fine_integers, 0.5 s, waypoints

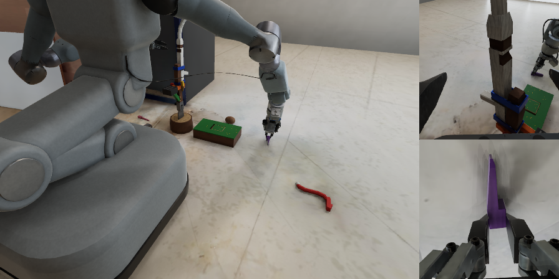R 487 -484 21, 24 9 -97, -16 99 5, 18. L 423 68 454, 54 -79 -28, -82 -57 2, 101. Camera -670 -640 755, 76 33 -56, 40 -92 0
48728,-48419,2140,-2227,28854,1041,1795,42325,6836,45353,18955,-9803,14146,10121

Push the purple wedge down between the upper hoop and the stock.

48733,-48511,5642,-2203,28835,1045,0,42335,6844,45360,18937,-9807,14168,10137
